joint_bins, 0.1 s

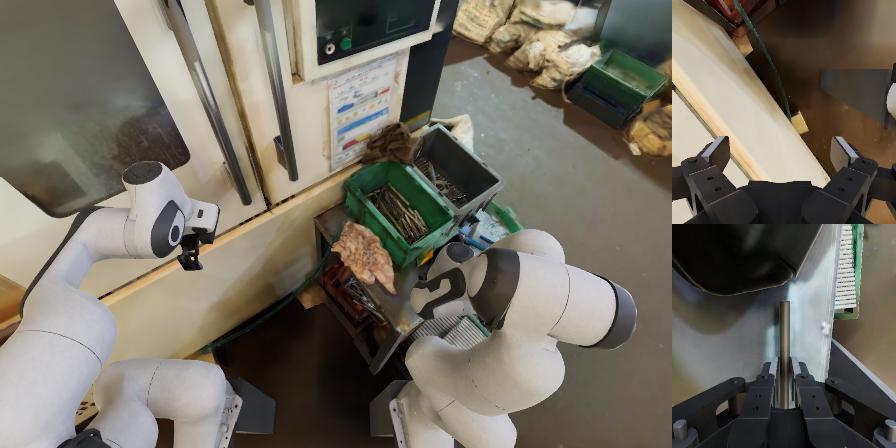R joints -53 6 36 -167 -25 171 17, 321 -362 29, 0 0 -100, -81 -58 0, 9. L joints -1 -41 1 -154 0 113 45, 331 304 314, 2 -1 -100, -100 0 -2, 85. Camera -84 -48 1138, 53 0 -85, 2 -100 1

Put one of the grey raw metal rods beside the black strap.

127 128 129 128 129 128 127 0 128 128 128 128 128 128 128 255
